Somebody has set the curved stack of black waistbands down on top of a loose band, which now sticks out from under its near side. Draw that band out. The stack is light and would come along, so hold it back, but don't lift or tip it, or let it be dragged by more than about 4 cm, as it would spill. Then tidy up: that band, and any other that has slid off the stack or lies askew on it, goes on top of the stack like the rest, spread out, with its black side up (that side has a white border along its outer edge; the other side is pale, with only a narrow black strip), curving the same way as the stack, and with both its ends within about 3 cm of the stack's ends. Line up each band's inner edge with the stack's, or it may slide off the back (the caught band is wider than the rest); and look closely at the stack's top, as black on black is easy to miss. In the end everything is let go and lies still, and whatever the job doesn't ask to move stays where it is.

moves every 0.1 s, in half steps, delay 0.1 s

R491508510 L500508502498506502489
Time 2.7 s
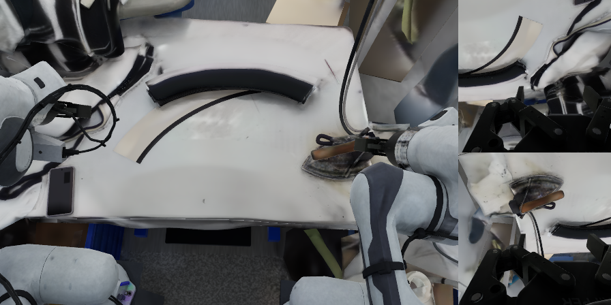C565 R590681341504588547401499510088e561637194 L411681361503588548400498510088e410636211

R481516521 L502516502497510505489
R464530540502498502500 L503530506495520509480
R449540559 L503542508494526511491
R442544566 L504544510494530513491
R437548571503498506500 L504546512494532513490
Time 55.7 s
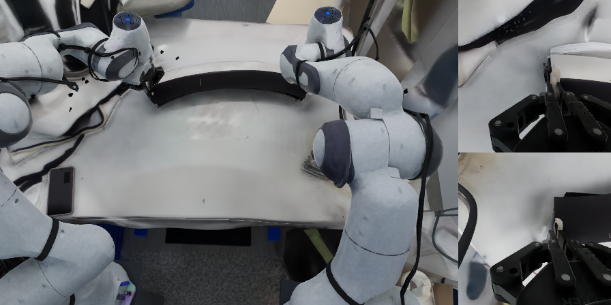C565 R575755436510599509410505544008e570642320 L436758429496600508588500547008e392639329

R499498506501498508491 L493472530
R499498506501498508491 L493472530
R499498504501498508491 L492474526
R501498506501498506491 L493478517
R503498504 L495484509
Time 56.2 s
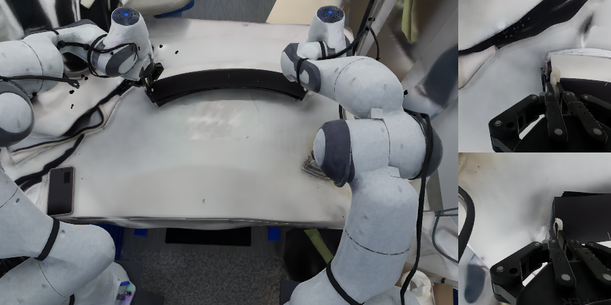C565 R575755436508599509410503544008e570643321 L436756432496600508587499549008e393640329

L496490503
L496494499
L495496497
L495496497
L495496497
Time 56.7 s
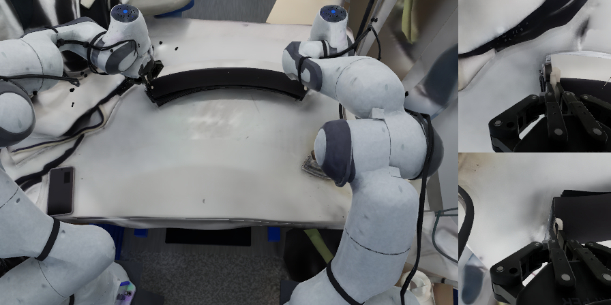C565 R575754437506599509410502544008e571643321 L436755433497600508587499548008e393640330

L495496497
L495496497
L495498497
L495498497
L497500494
L497502494
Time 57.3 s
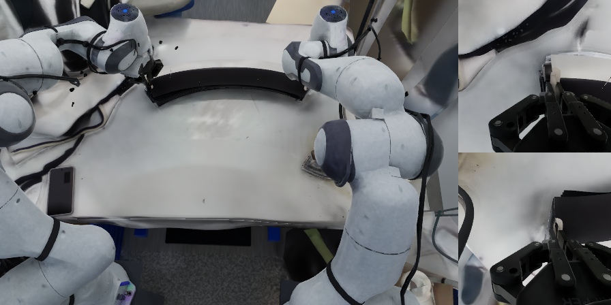C565 R575755436506599509410502544008e571643321 L436755433496600509587499548008e393639329

L497502494
R500500500500500500529 L497502494500500502529
R500500500500500500529 L497502494500500502529
R500500502500500500529 L497502494500500502529
R494500501500498500520 L508500497500500500518
R484500501500498500508 L519500495500502498506
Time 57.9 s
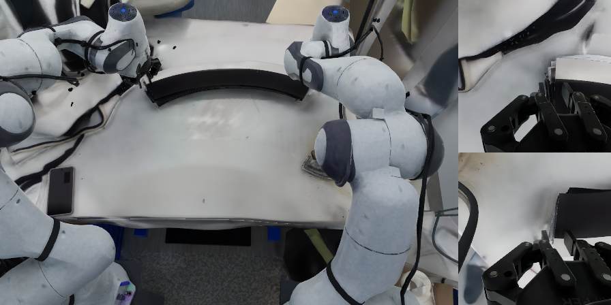C565 R577754436507599509410503544033e571643321 L433755433494599508587501549034e393639329

R484500501 L521502494
R484502501 L518502497
R488502500 L512500498
R494500501 L506500501
R500500500
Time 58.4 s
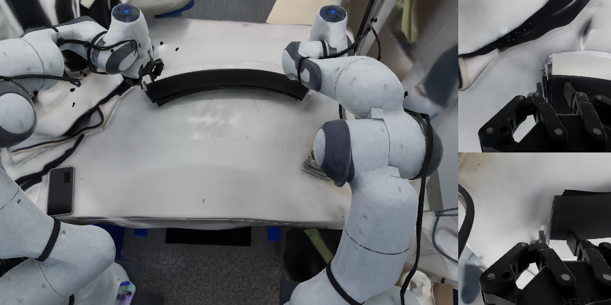C565 R575755437507599509410502543037e570643321 L435755433495600508588501548037e394639329

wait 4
R502492500 L500492502
R502482498 L502484500
R497452494 L499454496
R490424488 L495426493
R480394479 L480398487
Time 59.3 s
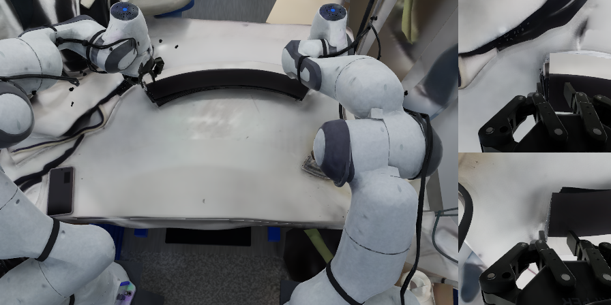C565 R575753438507599510410502543037e570642320 L436752433497600509587499549037e393638328

R469372471 L467380483
R468382467 L463394482501504504500e497452446
R472404466 L464416482499504506500e496462454
R483442470 L477456484499504504500
R491474473 L489486486496506503500
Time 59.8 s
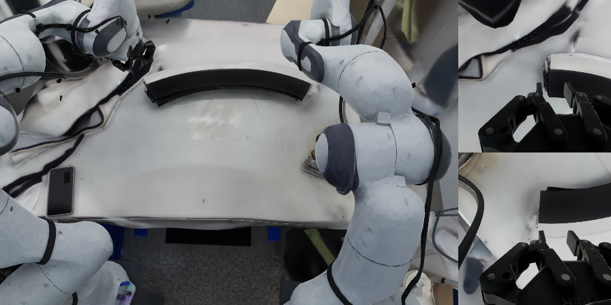C565 R570734437507599510409502542037e569636315 L432733432496599510586499551037e392631320

R496494476 L498502488496506501500
R498500478 L500506490496506501500
R498500478 L499502492
R498498478 L499500494
R497498480 L497500496
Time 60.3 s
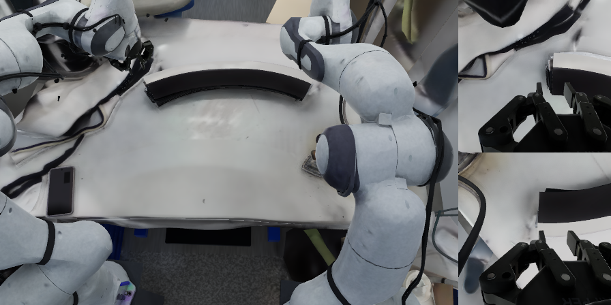C565 R570732437507599510410502543037e569635314 L431732431495599509587500550037e392630319

R497496482
R497492484
R498490488
R501492492
R501496496
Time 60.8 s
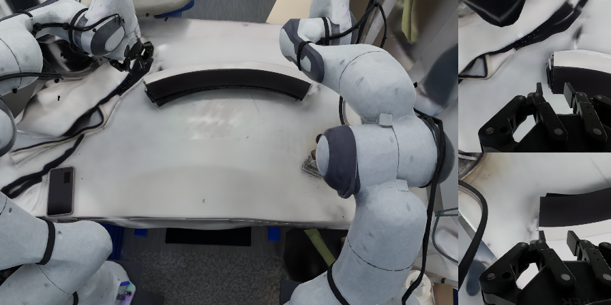C565 R569732434507599509410502544037e569634313 L431732430495600508588500548037e392630319

hold
R503504504
R503504506
R501504506
R501502506
R501502506
R501502506
R501502506
R501502506
R501502506
R501502506
R501502506
R501502506
R501502506
R501502506
R501502506
R501502506
R501500508
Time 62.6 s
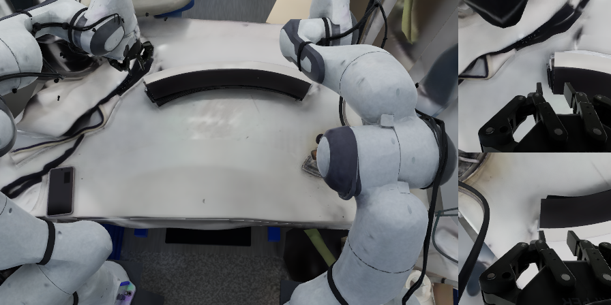C565 R569732433507599508410502544037e569633313 L431732430495600508587500549037e392630319

R501500506
R501500506
hold
hold
hold
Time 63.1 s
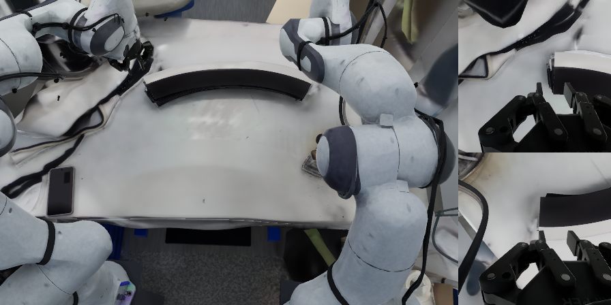C565 R569732434507599509410502544037e569634313 L431732430495600508587500549037e392630319

done
